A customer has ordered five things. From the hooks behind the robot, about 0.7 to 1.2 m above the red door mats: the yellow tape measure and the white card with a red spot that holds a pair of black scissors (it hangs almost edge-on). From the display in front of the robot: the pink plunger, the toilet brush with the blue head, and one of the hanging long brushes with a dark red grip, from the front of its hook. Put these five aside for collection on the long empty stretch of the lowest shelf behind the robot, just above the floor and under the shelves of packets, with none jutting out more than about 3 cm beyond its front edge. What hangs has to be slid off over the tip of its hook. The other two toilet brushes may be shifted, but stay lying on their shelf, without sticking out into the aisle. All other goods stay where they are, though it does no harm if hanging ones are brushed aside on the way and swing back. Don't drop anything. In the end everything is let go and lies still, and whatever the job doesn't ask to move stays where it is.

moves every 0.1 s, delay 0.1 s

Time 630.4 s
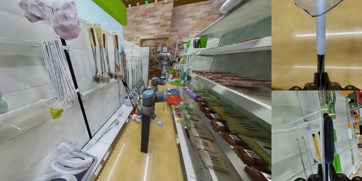C521 R728509726582508557446477581015 L563744519505598518463519409012

R472504387518493503490 L607507442502537489490
R471500385518494502490 L604507436502538488490
R470497385519496501490 L601506431503538487490
R468495384518497500490 L597506426503539486490
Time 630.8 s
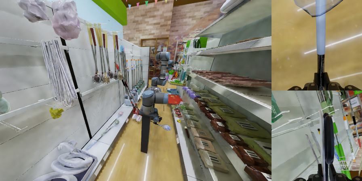C521 R722510699578501562442464573015 L589746506519597516439525425012

R466493385518499500490 L593505421503539486490
R464492385518500499490 L588504416503540485490
R462492385517501498490 L584504411503540484490
R460492386516503498490 L579503406503541483490
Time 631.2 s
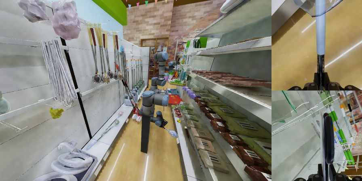C521 R715508671577491563441453566015 L612747489535593510422535448012

R459493386515505497490 L574502403503541483490
R458495387514507497490 L568501398504541482490
R457497387513509498490 L563500395504541481490
R457502388511512498490 L556499391505540479490
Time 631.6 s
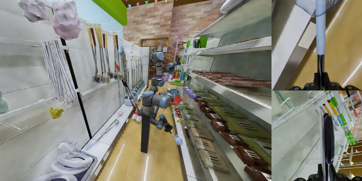C521 R706506643579482558442446561015 L631748467549587498415548478012

R458506389510514499490 L550498388505539478490
R460514390508517501490 L547503391505536478490
R463520391507519502490 L545509394505532480490
R466528391506522504490 L549519409504525484490
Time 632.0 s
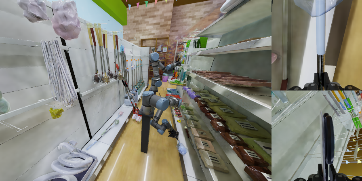C521 R697507616585476548449441562015 L645747442561577484422563507012

R468534391505524506490 L554527422502518488490
R471542391505526508490 L556533439501511493490
R472547391505527509490 L556537452500506496490
R473552392506527510490 L548534465500503498490
